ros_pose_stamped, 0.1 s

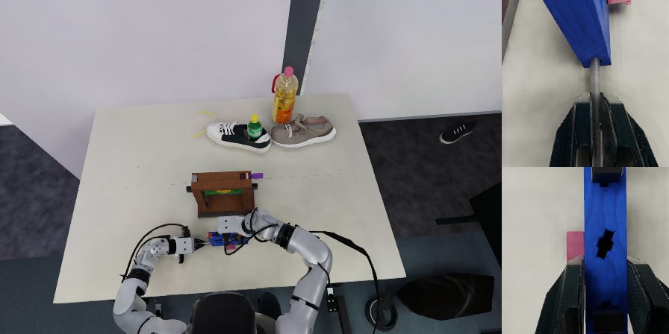R 291 2 89, -1 50 -87, 100 2 0, 22. L 287 114 13, 19 -80 -57, -96 -2 -28, 6. Camera 36 -40 1035, 47 -3 -88, -5 -100 1
right_pose: {position: {x: 0.2915, y: 0.0016, z: 0.0893}, orientation: {x: -0.675, y: -0.690, z: -0.182, w: 0.185}}
right_gripper: {position: 0.0219}
left_pose: {position: {x: 0.2874, y: 0.1136, z: 0.0131}, orientation: {x: 0.587, y: -0.663, z: 0.408, w: 0.220}}
left_gripper: {position: 0.0064}

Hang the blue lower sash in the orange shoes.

right_pose: {position: {x: 0.2914, y: 0.0015, z: 0.0893}, orientation: {x: -0.675, y: -0.690, z: -0.182, w: 0.185}}
right_gripper: {position: 0.0000}
left_pose: {position: {x: 0.2870, y: 0.1052, z: 0.0130}, orientation: {x: 0.587, y: -0.663, z: 0.408, w: 0.222}}
left_gripper: {position: 0.0000}
